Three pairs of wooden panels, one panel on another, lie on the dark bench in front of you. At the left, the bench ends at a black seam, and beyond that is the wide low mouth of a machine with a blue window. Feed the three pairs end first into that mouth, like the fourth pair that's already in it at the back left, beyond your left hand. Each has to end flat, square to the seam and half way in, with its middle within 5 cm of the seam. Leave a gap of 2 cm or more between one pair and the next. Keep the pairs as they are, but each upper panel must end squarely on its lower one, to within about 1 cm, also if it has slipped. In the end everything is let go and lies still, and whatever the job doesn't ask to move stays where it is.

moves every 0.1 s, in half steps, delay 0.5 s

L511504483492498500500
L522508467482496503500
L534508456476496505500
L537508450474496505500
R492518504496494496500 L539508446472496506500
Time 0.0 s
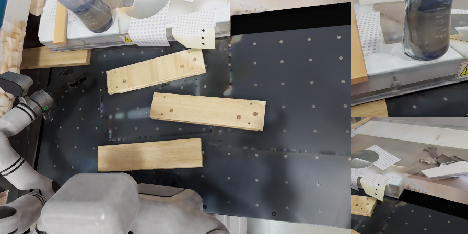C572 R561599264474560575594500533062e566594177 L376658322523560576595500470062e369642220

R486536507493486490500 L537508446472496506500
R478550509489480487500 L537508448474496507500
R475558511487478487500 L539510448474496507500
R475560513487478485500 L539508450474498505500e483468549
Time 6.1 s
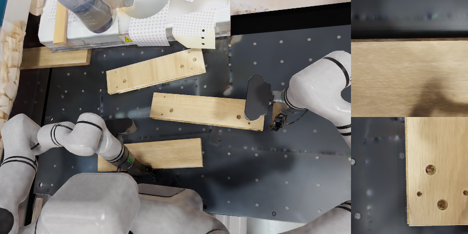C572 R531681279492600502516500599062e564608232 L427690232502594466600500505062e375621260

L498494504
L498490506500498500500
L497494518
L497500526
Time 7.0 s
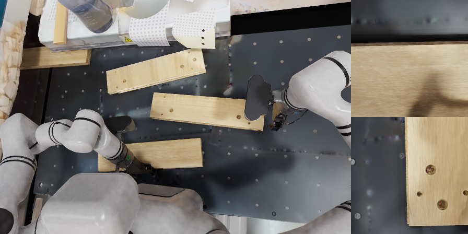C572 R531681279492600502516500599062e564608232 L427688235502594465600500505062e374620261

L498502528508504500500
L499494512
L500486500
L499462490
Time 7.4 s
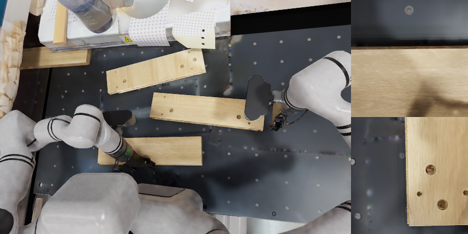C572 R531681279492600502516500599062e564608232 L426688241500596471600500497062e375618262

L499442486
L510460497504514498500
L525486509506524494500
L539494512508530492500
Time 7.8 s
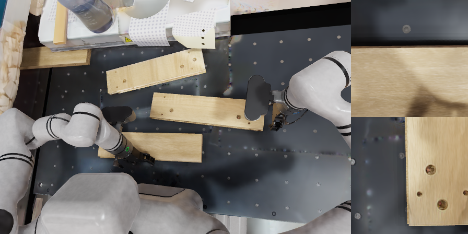C572 R531681279492600502516500599062e564608232 L426687244499597474600500495062e375616264

L545496512510534491500
L549496511509536489500
L551494511509536489500
L549494511509534489500
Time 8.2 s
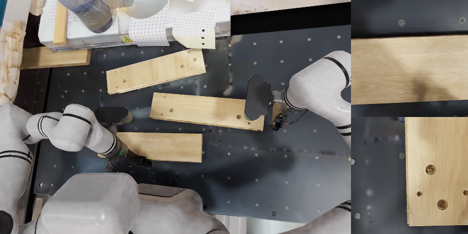C572 R531681279492600502516500599062e564608232 L428680242499597476599498487062e379612267

L549496511509536489500
L549498513509536489500
L549498513509534489500
L547498515509534489500
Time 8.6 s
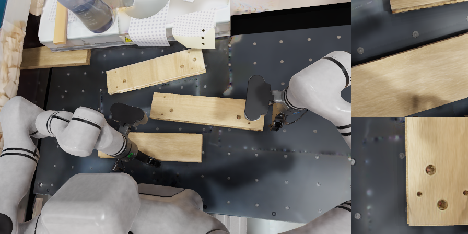C572 R531681279492600502516500599062e564608232 L437679245501598482592493463062e387611270

L547498515509536489500
L549500517510534491500
L549500517510534491500
L549502515509534489500
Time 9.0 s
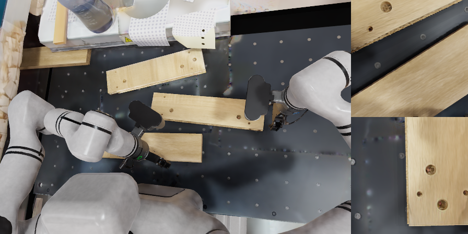C572 R531681279492600502516500599062e564608232 L447678248505599488579489439062e394609271

L547502513509534489500
L547502511509534489500
L549504511509534489500
L549504509509534489500
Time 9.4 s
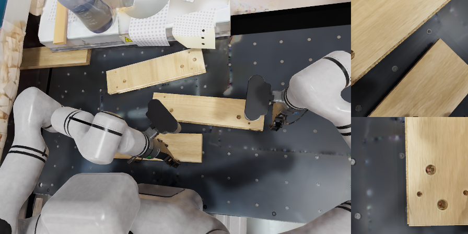C572 R531681279492600502516500599062e564608232 L457678251509599493559489420062e400607272

L548504507509534489500
L528504504506520496500
L524504503504516496500
L528504502506522494500
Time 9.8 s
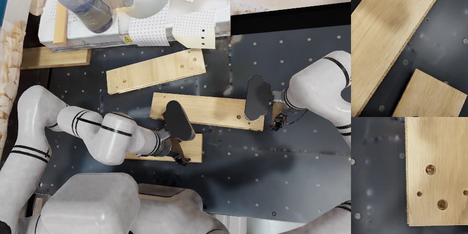C572 R531681279492600502516500599062e564608232 L466678254516599497536491407062e404606272

L528502502506520494500
L516502503504512496500
L514502503502510498500
L514502503502510498500
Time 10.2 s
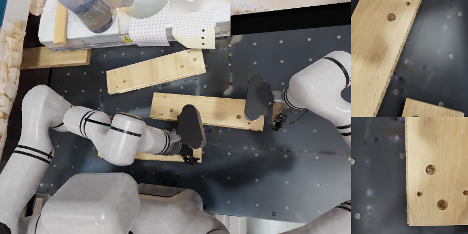C572 R531681279492600502516500599062e564608232 L473679255520598498517495402062e407606272

L516502499502510496500
L514502499504512496500
L514502501504510498500
L514502503504510498500
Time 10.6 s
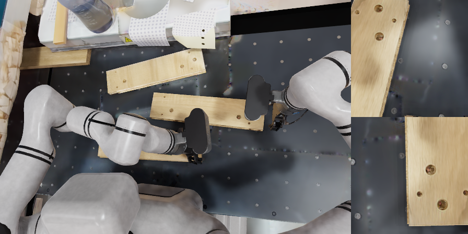C572 R531681279492600502516500599062e564608232 L478679255523597499506497400062e408606272

L512502501502508498500
L504502502
Le498490504
Le498490504
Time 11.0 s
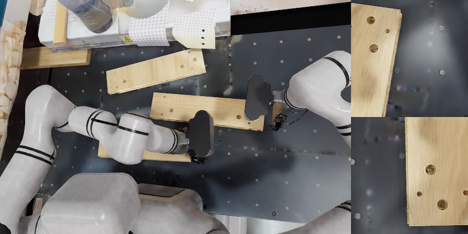C572 R531681279492600502516500599062e564608232 L480680255525597499498499400062e409606272

hold
hold
hold
hold
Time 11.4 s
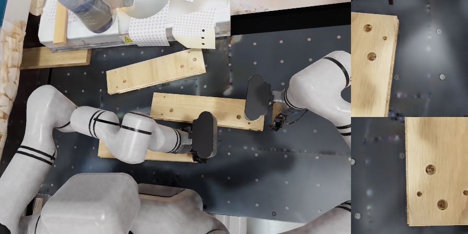C572 R531681279492600502516500599062e564608232 L482680255526597498495500400062e410605272

hold
L502522498
L502544496
L498544494
L498532496
R498518500 L486518499500498498500
R498536498 L474508499500496500500
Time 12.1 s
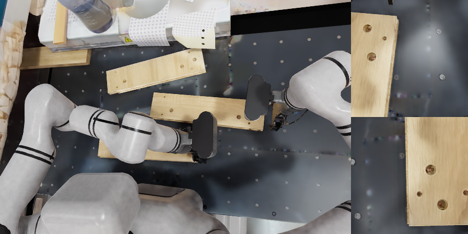C572 R531681279492600502516500599062e564608232 L482681256526597499495500400062e409605272

R496538496 L458502502e462494508
R496532498 L446502507500498502500
R488518503 L432502508
R482506503498498500500 L428502508500496504500
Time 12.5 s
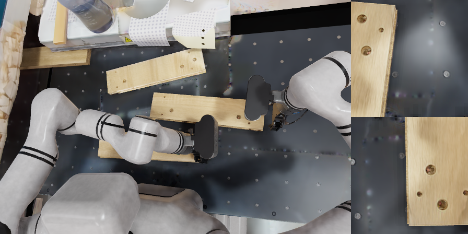C572 R531682279492600502515499599062e564609232 L481688255526596499496500400062e407608271

R478498505 L424504508
R480496505 L424504508500496504500
R464498508500496500500 L420504508
R441498515502494502500 L418504508e421504480
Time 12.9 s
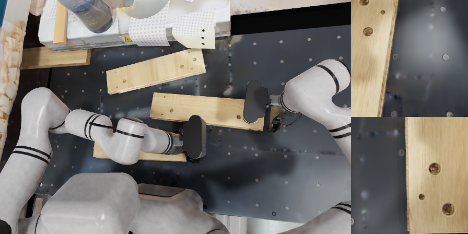C572 R530689279492600501516500599062e563612232 L472688256527596499497500400062e399608271

R435496518502494502500 L424504506500496504500e429504478
R435496518502494500500 L424502506500494504500
R429498518500492500500 L422502506
R427498518500492502500 L426502506498496504500
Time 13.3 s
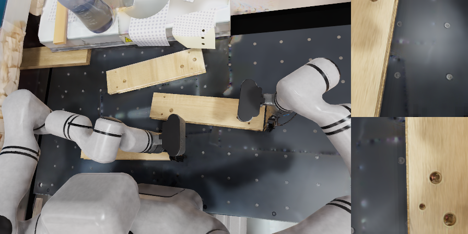C572 R526689279493600500515501599062e560613235 L459688257526597500499500400062e386608270

R431496518500494502500 L426502504498494504500
R433498516502494502500 L428502504
R429498516502494502500 L422504502
R429498514500494502500 L422502504500496504500
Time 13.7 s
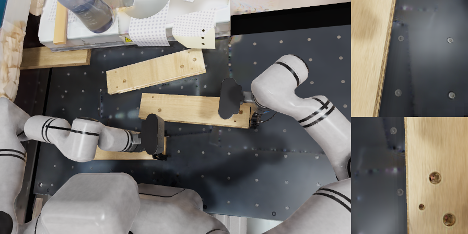C572 R513689283493600500512500599062e554615242 L444688258525597500500500400062e371607266

R427496514500492502500 L424502502500496504500e441484447
R429498514500492500500 L424502500e445484443
R425498512500494500500 L420504494
R423496512500494502500 L417502493498498504500
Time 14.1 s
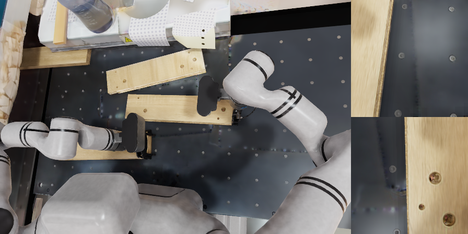C572 R501689286492600501509500600062e546616250 L431688259524597500501500400062e358603258

R429496512502494502500 L423502492
R429498512502494502500 L424502494498500506500
R424498510500492500500 L420502496
R426498508500494502500 L424502496
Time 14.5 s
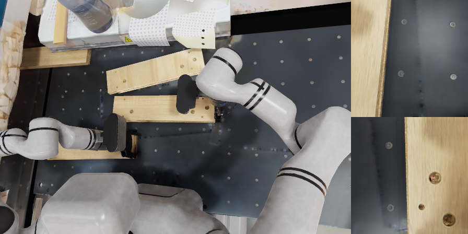C572 R487689288493600500506501600062e535616256 L417688260523597501501501400062e346599248

R428496508500494502500 L424502496500498504500e479470441
R430498508500494500500 L424502494
R422496508502494502500 L419504492498498504500
R422496506502494502500 L417502493
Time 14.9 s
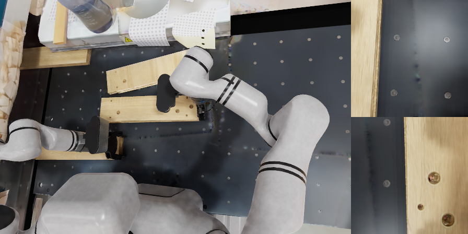C572 R474689291493600500502501600062e524615261 L403688259522598500499500400062e339591236

R430496506500494502500 L424502496498498504500
R440496503 L424502496
R448498501500496502500 L422502496500500504500
R454498501 L424502496
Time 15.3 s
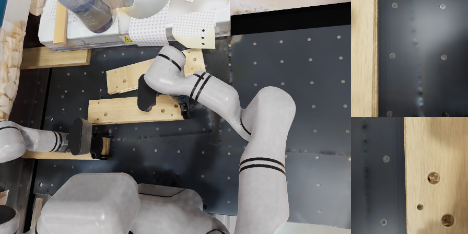C572 R461689292493600499499500600062e512613264 L389688258521598500498501400062e335585226

R478490501 L432502496
R498484500e509482510 L436500498498500502500
R512462501e521472513 L448500497
R514438505 L462500498e499508486
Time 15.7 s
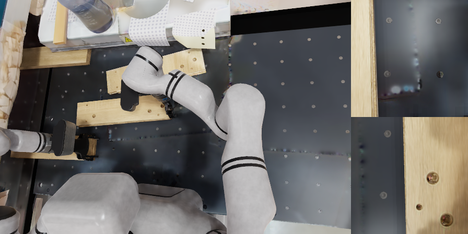C572 R450689294492600499496500600062e502610265 L375689258519598500496501400062e334579219

R524454503 L488494497e499504488
R536480500 L504490494
R552494495500500498500 L514464495
R558494495 L516442497
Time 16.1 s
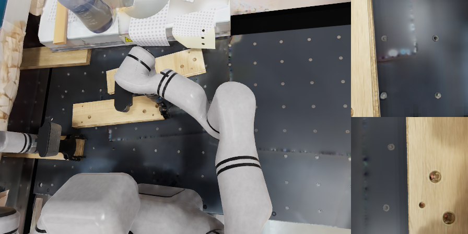C572 R448686293492600499495501600062e501607266 L362689257518598499496500400062e334577215

R568492492500500498500 L531458508
R574490492 L547484515498500504500
R560492495500502498500 L549494519
R554494495 L555494523502504500500
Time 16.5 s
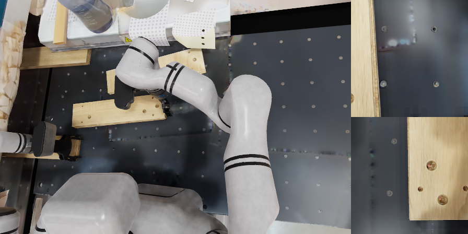C572 R454680293492600499495500600062e508605267 L362685257518598499496500400062e334576215

R558494493500500498500 L562496527
R562494493 L566494528502504500500
R560494495 L568494528502504502500
R564494492502502498500 L570496528e514540563
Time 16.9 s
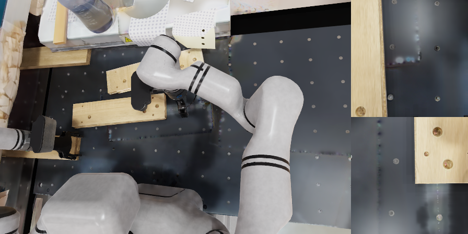C572 R467678291493600499495500600062e519607266 L370679260517599499498499400062e335573218

R562494493 L570494528502504500500e515540561
R562494493500500498500 L570496526
R564494492 L572498526500502502500
R562496493500502496500 L568498526
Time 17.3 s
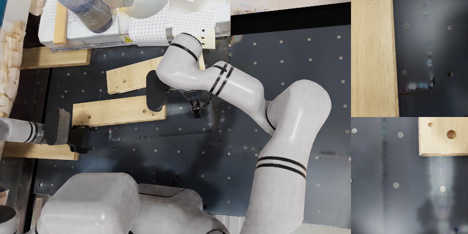C572 R478677290494600499494500600062e528607264 L381679265515599499500499400062e336577228

R560498493 L568496528
R558496493 L564498527
R562496493 L568498526500502502500
R562498491 L568500526
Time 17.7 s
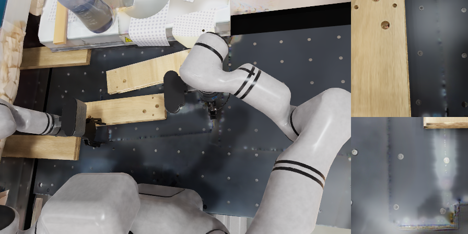C572 R490676288495600500494500600062e537607260 L394678270514599500502499400062e340584240

R564500490500502496500 L572500528
R566500490 L572502526500500500500
R560498493 L565502524e561524545
R562498493 L565502524500502502500e564524543
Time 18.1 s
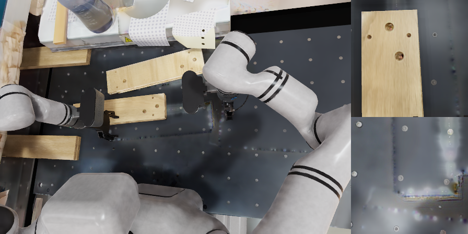C572 R502676287496600500494500600062e545607255 L406678276513599500502500400062e348588253

R562500493502500498500 L569504524
R560500491 L567504522500502502500
R560500491 L565504522
R560500493500502498500 L565504524500500502500
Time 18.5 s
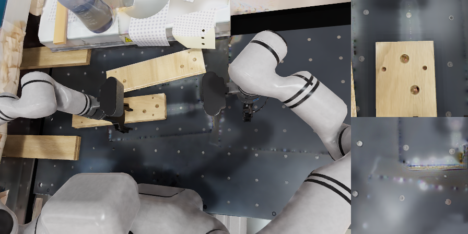C572 R514676285498600499495500600062e553606249 L420678282512599500502500400062e360591263

R558502493 L561504521
R534500496 L539504510
R528500494 L531504508
R528500496 L529504512500500502500
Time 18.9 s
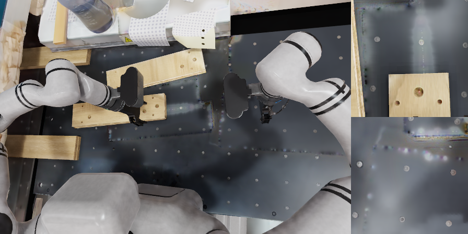C572 R526676283498600500493499600062e559605243 L432679287511599500503500400062e372594270

R530500496 L529502510
R524498499 L524502507
R518498499500500498500 L518504507
R516500497 L516504505
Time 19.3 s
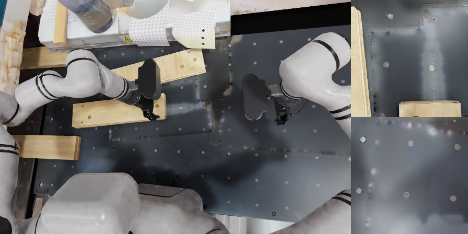C572 R534677282499600500494500600062e563603238 L441679290510599500503500400062e383594274

R514500497 L514502505
R514500499 L512500503
R512498501 L512502503
R514498499 L512502503
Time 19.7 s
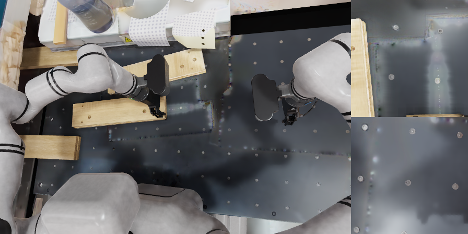C572 R539677282500600500494500600062e564603236 L446680293510600500504500400062e388594275

R510498499 L510502503500500502500
R506498500 L504500502
hold
hold
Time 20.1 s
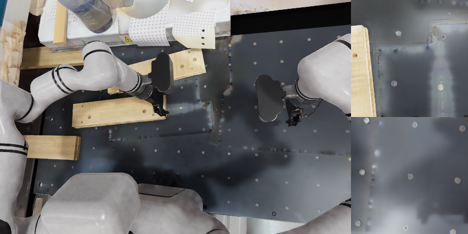C572 R541677281500600500494500600062e565602235 L449680294510600500504500400062e391594275

hold
hold
hold
hold
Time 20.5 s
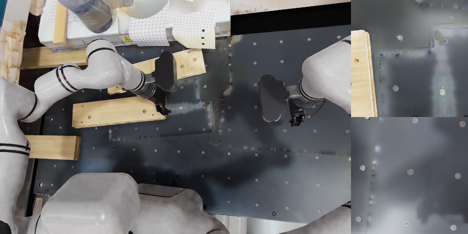C572 R542677281500600500494500600062e565602234 L450680294509600500504500400062e393595275

L502524496
L502546492
L500546492
L498534496
L486518499
L476508497
L452502497
L432502496
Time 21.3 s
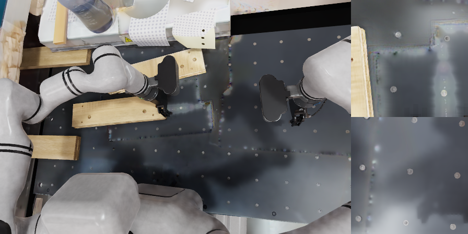C572 R542677281500600500494500600062e565602234 L450686293508600500504500400062e393597275

L434502496500500504500
L434502496500502504500
L430500496
L422502496500500504500
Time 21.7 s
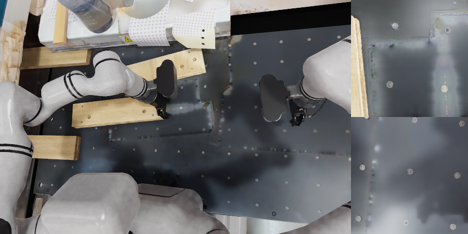C572 R542677281500600500494500600062e565602234 L446689292510600500503500400062e388599274

L426500496500500504500e447506475
L426500494500502504500e446508473
L422504494
L422502494498502504500
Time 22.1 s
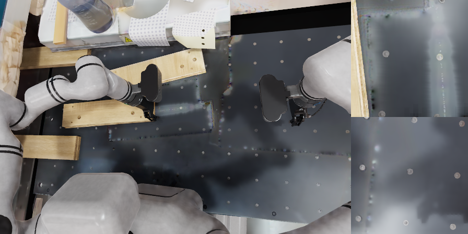C572 R542677281500600500494500600062e565602234 L433689291508600500502500400062e378599271

L424500496
L426500496500500502500
L424502496500500502500
L424500496500502502500
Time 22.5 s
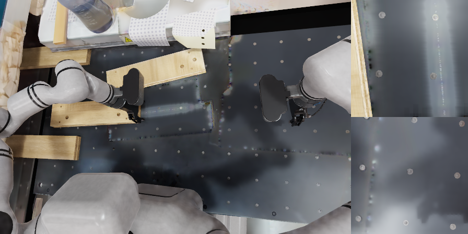C572 R542677281500600500494500600062e565602234 L419689290506600500500500400062e367599266

L424500498
L422500498500500504500
L422500498
L424500498500500504500e468498464
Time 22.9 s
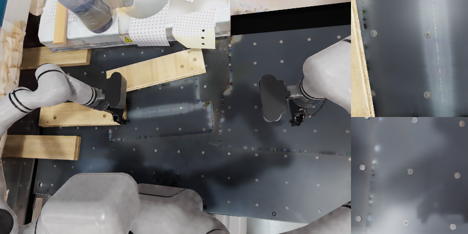C572 R542677281500600500494500600062e565602234 L405689289505600499497500400062e357597260

L424500498e470500464
L422502494500500504500
L422502496
L424502500
